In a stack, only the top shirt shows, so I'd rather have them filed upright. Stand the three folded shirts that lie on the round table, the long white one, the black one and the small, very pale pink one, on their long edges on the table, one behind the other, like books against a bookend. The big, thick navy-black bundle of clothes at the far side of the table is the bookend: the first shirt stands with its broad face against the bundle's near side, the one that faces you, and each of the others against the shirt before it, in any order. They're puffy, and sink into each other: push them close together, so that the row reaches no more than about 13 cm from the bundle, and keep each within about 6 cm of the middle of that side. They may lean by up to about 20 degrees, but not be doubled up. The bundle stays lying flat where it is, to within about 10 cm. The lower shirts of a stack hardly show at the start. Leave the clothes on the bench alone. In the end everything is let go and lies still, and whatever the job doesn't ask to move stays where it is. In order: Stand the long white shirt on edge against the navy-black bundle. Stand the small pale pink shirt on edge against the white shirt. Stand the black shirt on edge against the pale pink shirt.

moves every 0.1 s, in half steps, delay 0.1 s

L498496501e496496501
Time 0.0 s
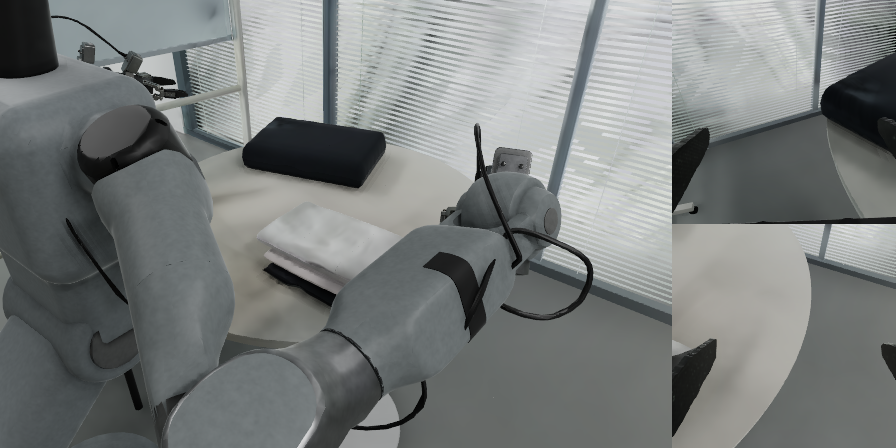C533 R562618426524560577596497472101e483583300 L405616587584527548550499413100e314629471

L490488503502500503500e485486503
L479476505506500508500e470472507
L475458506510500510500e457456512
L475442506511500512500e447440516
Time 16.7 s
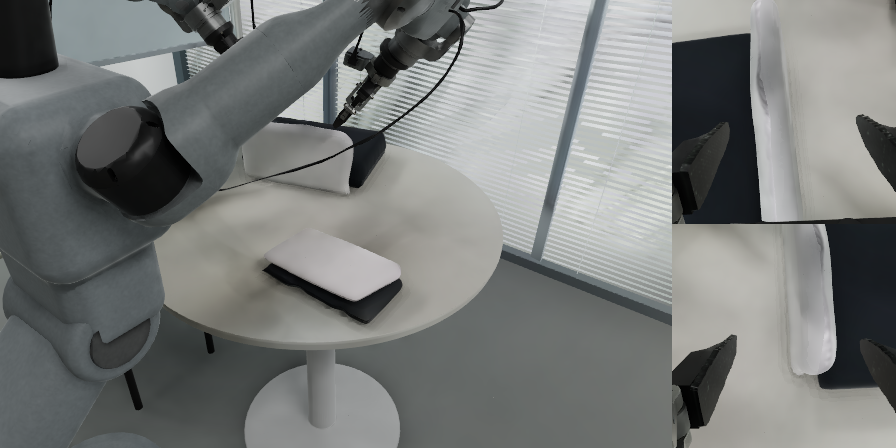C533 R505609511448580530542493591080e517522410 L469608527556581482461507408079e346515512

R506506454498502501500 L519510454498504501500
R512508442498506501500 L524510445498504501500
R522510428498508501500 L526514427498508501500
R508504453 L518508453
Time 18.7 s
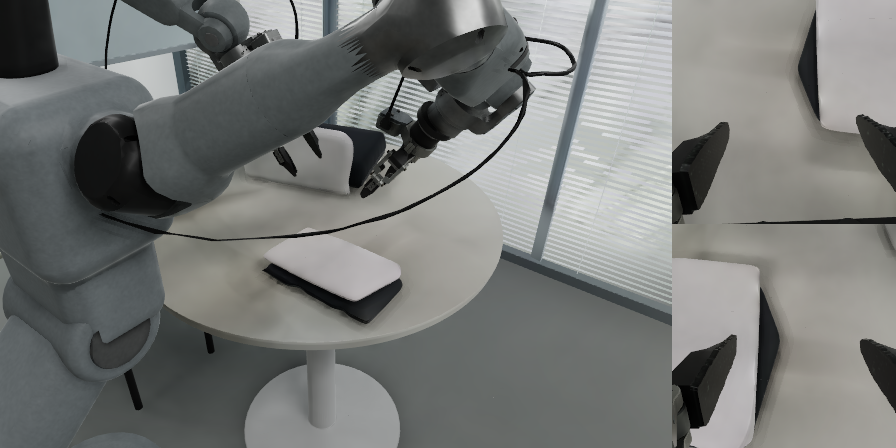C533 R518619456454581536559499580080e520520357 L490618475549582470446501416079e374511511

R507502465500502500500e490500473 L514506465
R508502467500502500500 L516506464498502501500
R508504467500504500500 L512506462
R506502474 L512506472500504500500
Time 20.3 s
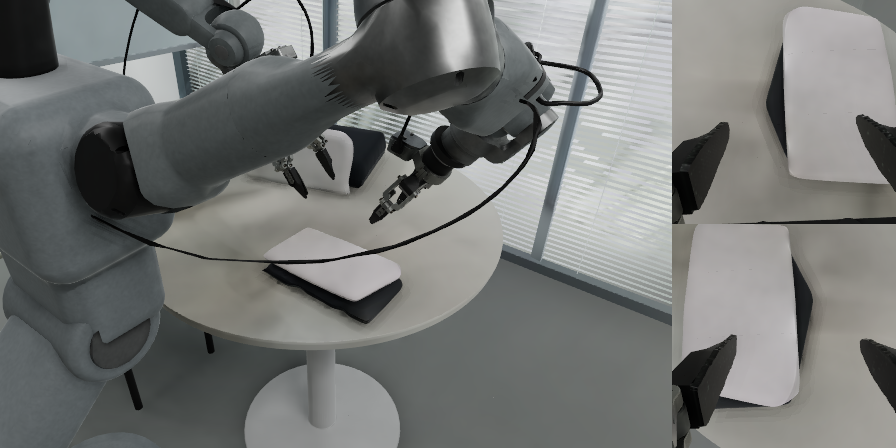C533 R521621443455582537563500577080e517523345 L495621463547582467443500418079e385513511

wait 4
R500528500500498500466 L502530499500500500467
R502558499500498500466 L502560499500500500466
R499552496498500501476 L496556498500502503476
R499550498498500501493 L496552498500500503493
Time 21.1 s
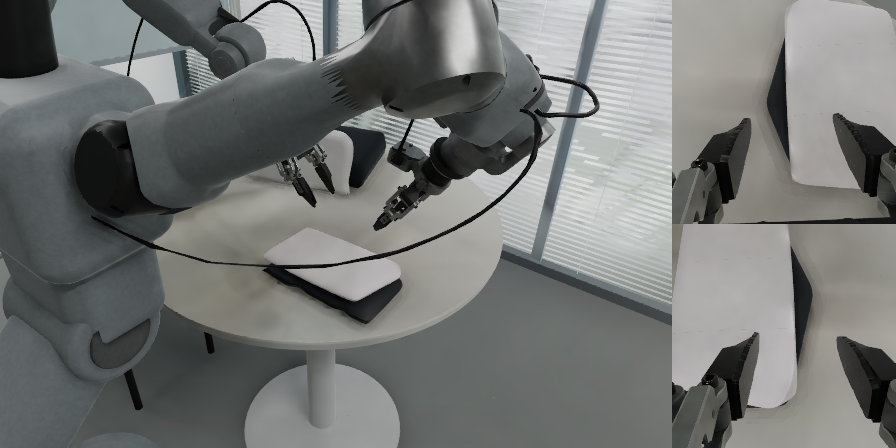C533 R521628443455582537563499578047e518524347 L495629462546582467443500418047e387517512

R500558500 L503558500e519548526
R498562497 L497562500e516556528
R498552497 L499550496
R500538500 L502536499
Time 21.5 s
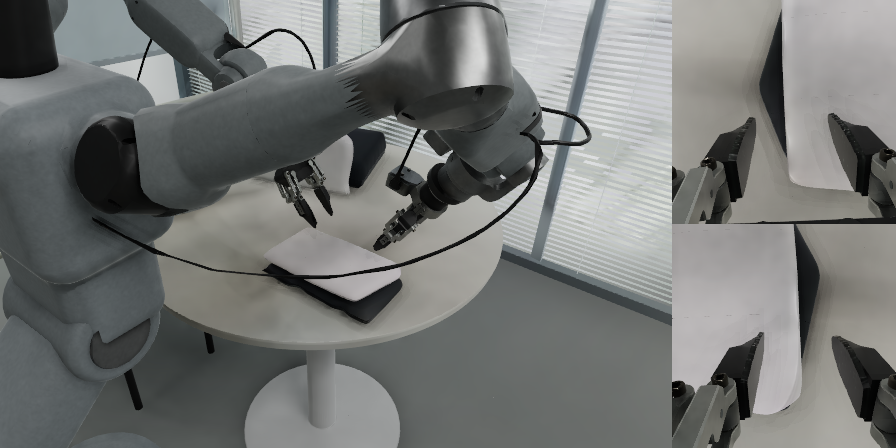C533 R521639443456582536562499578046e521528349 L496639462547582468443500418047e391524516

R499530498 L499530498
R500516500500500500460 L498516501500500500460e500520510
R500508500498500501460 L498506501500502500460e496514508
R502504499498502501465 L496506505501500502464
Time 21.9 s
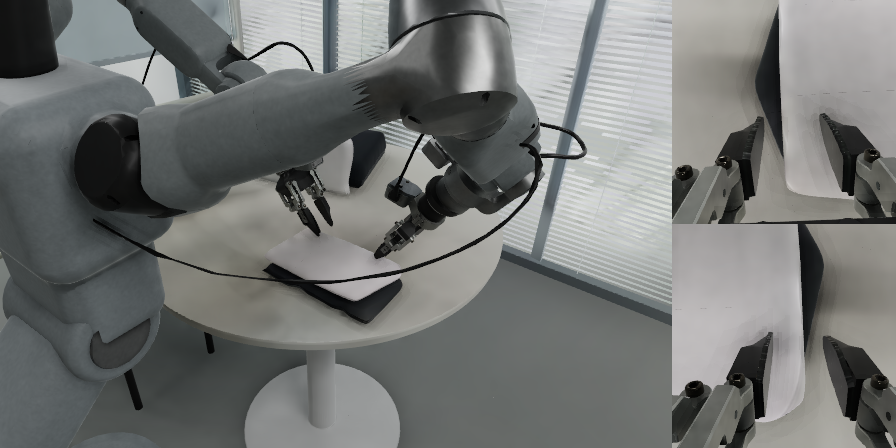C533 R521642443455582536562499578015e523529351 L496642462547582467443500418016e392527517

R502504496500502500485 L498506504501500502484
R500502497500500500491 L496504501500500500491
R500502497500500500491 L496504501500500500491
R500502497498500501491 L496504501501500502491
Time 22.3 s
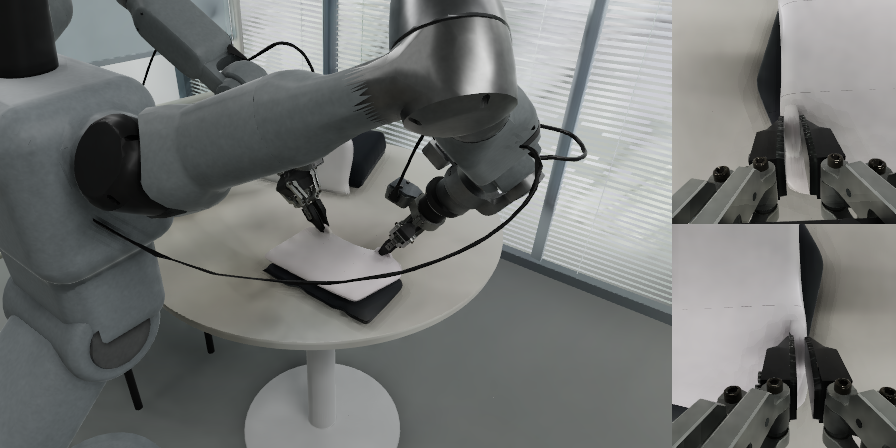C533 R521642443455582537563499578010e522529350 L496642462547582467443500418009e391527517

R502472499 L496474501500500500491
R502444499 L496446501
R507410503502500499491 L504408505499500496491
R508394504503500500491 L505390506498502494491e450458489
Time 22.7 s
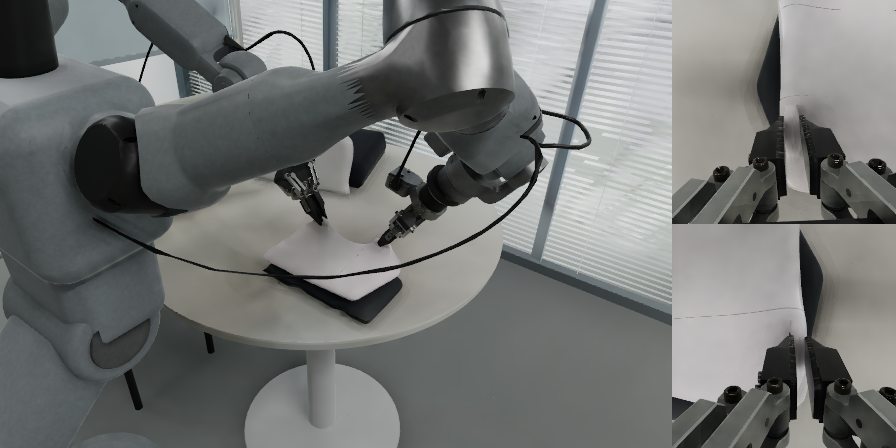C533 R520633443453581536562501578010e520526349 L495633462547582466443499418009e387523516

R514386512504498499491 L511382515498504494491
R520386518504498499491 L517382517498506494491
R521430515 L516426515
R514474509 L511470509
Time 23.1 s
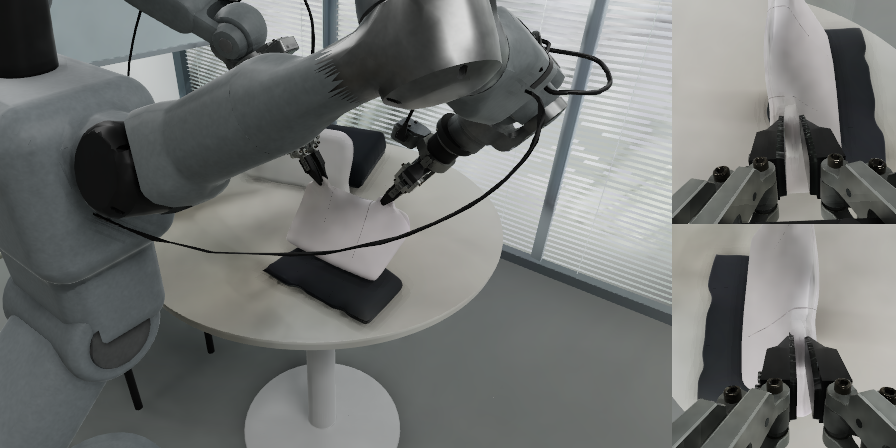C533 R522613445452580537561500579010e516521346 L497614464548580464440500420009e380517514

R503498500 L501494502
L501496502
R504498499 L501496502
R504498499 L501496502
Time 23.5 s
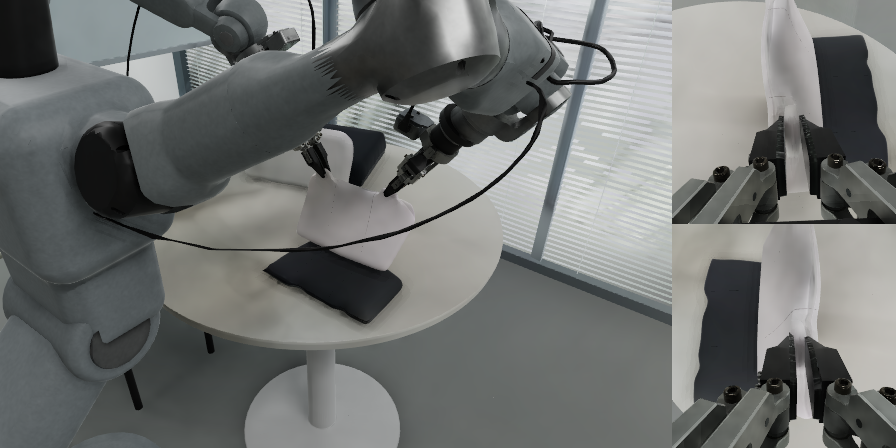C533 R522613445452580537561500579010e516521346 L497614464548580464440500420009e380516514

L501496502
hold
hold
hold
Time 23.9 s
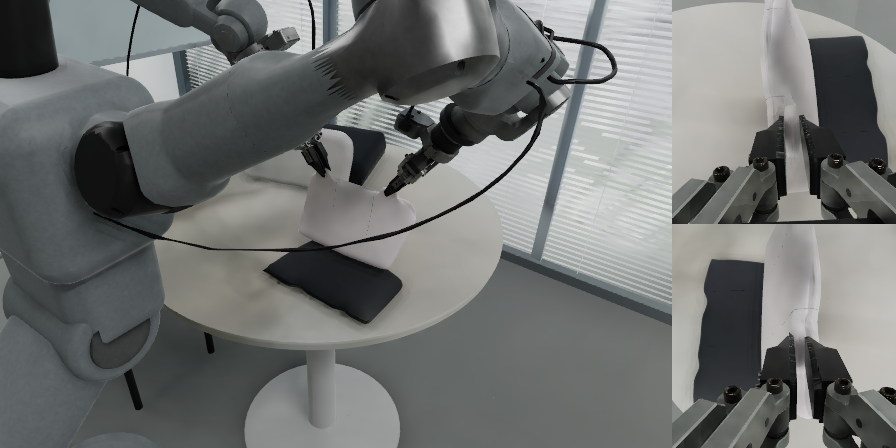C533 R522613445452580537561500579010e516521346 L497613464548580464440500420009e379516514

hold
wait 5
R486500525500500497491 L483498525502492499491
R473500552502500496491 L467498546504486499491
R474502536 L473502537504490499491
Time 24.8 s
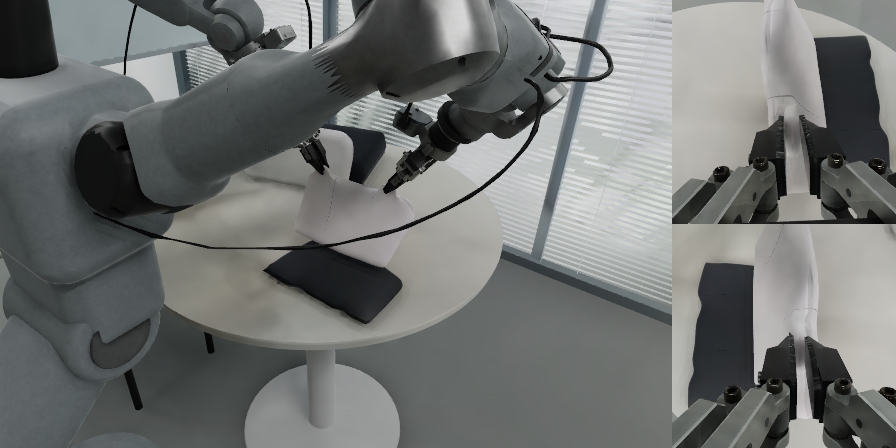C533 R520612450454580538561498579010e516520348 L495612468551580467444501417009e376515514

R474504536500500497491 L472504533504490499491e469478488
R469504552502500496491 L465504547507484500491e457474485
R461502558504498495491 L458502558507482500491
R462506557 L456506552506484501491
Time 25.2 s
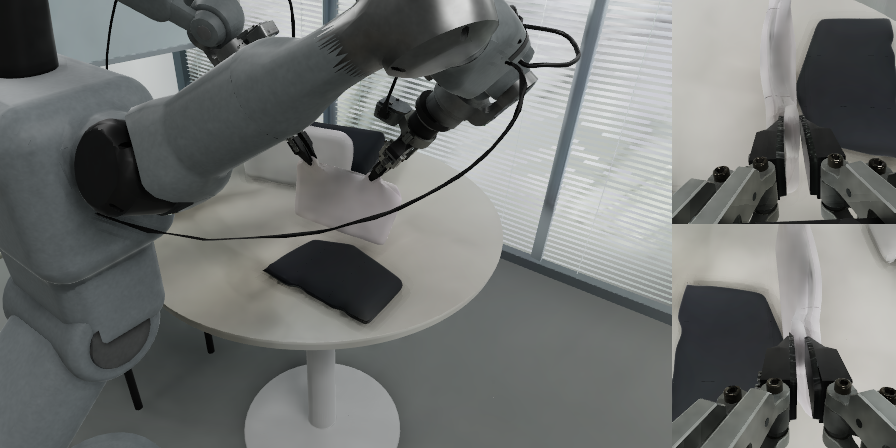C533 R515612460456580540561494579010e516517354 L489612477555580475452505412009e366513513

R461506558502498496491 L456508555506484501491
R463506559504498495491 L457506553504484499491
R462508557 L457508553506484498491e454486484
R462510560502498496491 L457510556507484500491e456484480
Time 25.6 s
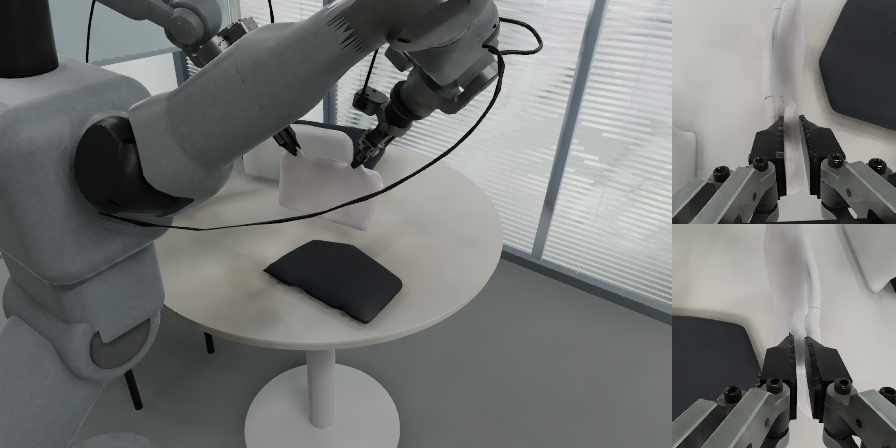C533 R507612472458580542561491579010e517514363 L481613487558580484462509408009e355513512

R463510559504498495491 L457510553506486501491
R463512559502498496491 L458510555506486501491
R463514559503498498491 L458512558507486500491
R468514558503496498491 L460512554506486498491
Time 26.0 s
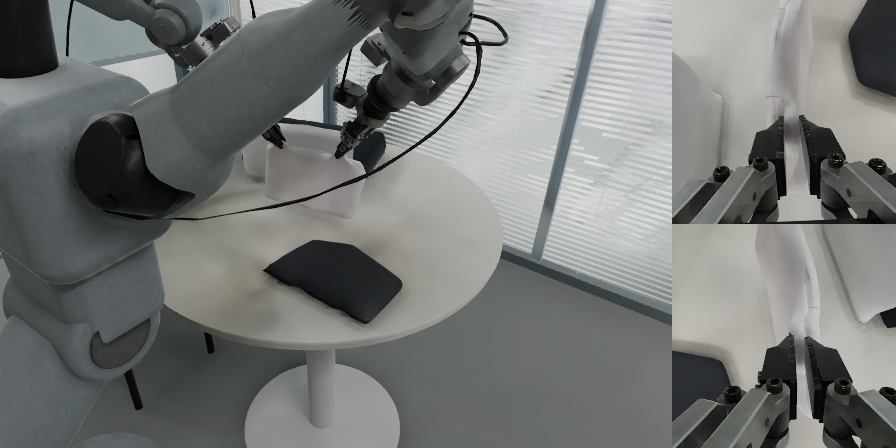C533 R499614486459580544559487580010e517512375 L472614499560580494472513405009e345513510

R468514558503496498491 L460514554504488499491
R467514563505496496491 L460516557504488499491e463500487
R467516561505496496491 L461516555506486498491e468498486
R470516561506496498491 L461516555506488498491
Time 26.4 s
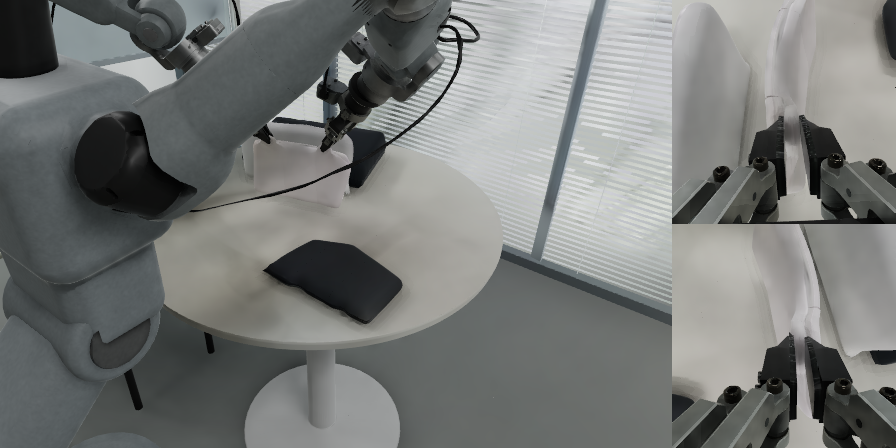C533 R492616498459579545556482581010e517512386 L465617510562579502480517403009e337515508

R470516564506496498491 L461516555506488498491
R472516560 L464514556504488499491
R487520564503496498491 L480518561503492500491
R502524568503496498491 L495522568503496500491
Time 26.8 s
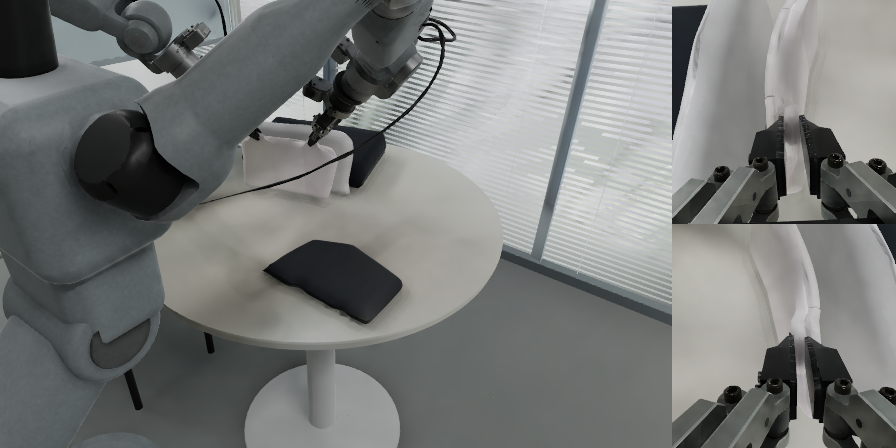C533 R487619509459578546553480582010e516514396 L460619519562578507486520403009e333517508

R506518550 L502518553
R509516533500496500491 L503518538501502502491
R513520528500492500491 L506520533501508502491
R510514520500496500514 L504514526501504502514
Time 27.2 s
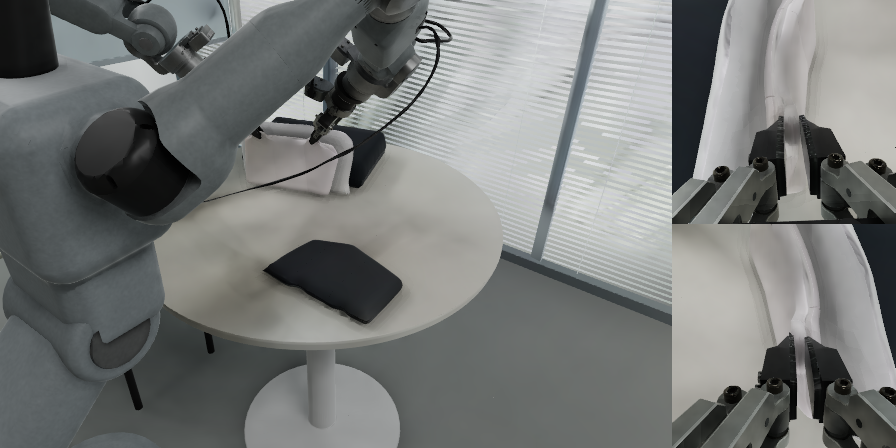C533 R489622517457578545550479584010e516517405 L461622527562578506483521404009e334518510

R504504509500500500509 L501506514501500502509
R500496500500500500507 L498500501500500500507
R491496491 L500496493
R488484487 L499482488
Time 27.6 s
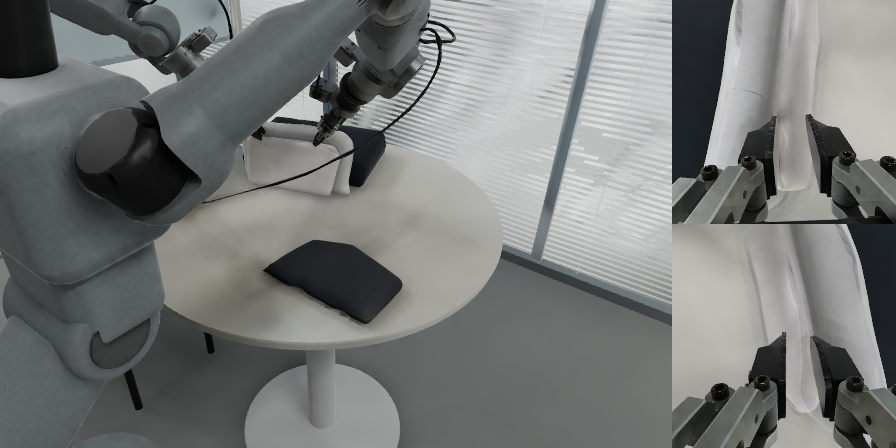C533 R491622518458579545550478584018e516517406 L460623529562578506483520404018e334518510

R485474483 L498470484
R482446479 L497444475
R479426471 L494424467
R481448481 L501444477
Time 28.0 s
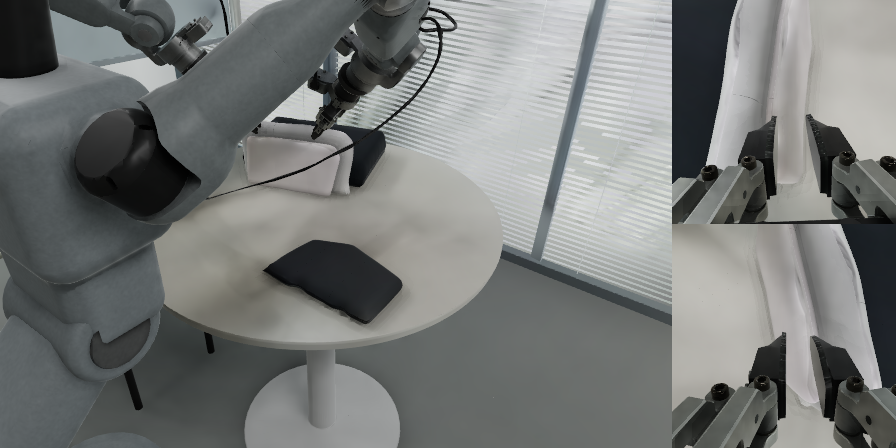C533 R490611514458579545550478584018e515514401 L458613524561579506483520403018e331517507

R485482493 L506476491
R485502496 L502498496
R488502497 L502498496
R488502497 L502498496
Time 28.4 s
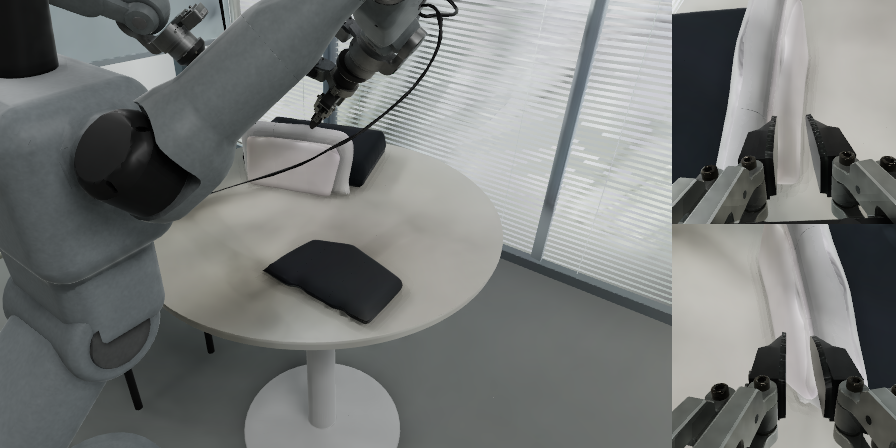C533 R489610513458579545550478584018e514512399 L459611524562578506483521404018e329516505

R488502497 L503498498
R492500499
R493500500
R496500501
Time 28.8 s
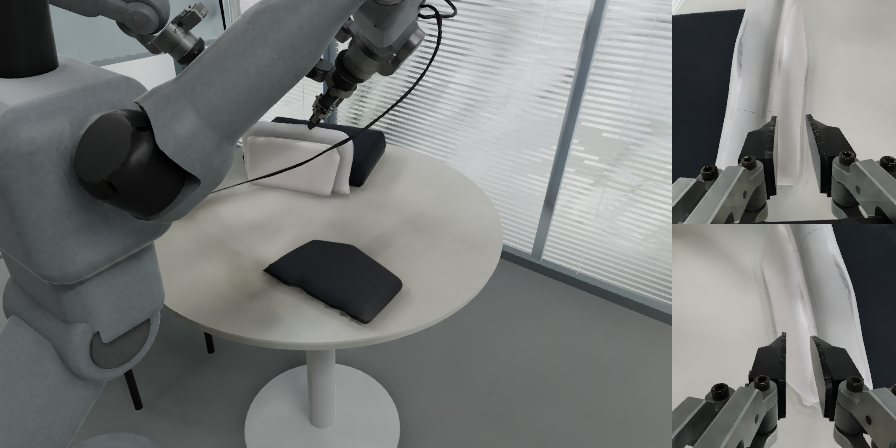C533 R488610513458579545550479584018e514512399 L459611524562578506483520404018e329516505

hold
hold
hold
R513506473497504500540 L514506478500500503540
R526512447496508501540 L527512456496500505540
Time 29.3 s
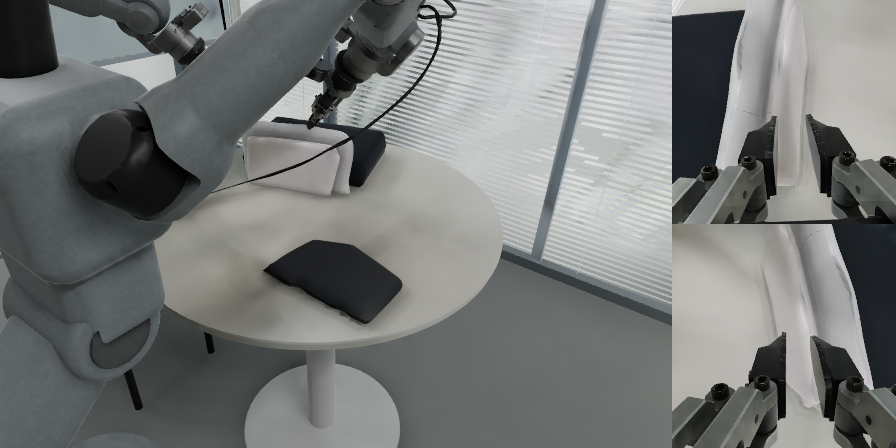C533 R488611512457579545550480584029e514512397 L460611523562578506484520403029e331514505

R539516435493512500540 L532516442496502508540
R536516434493510500532 L532518442496502508532e563466501
R536514434493510500520 L532518442497504507521e566466496
R537514431493512500510 L532518445497504507510
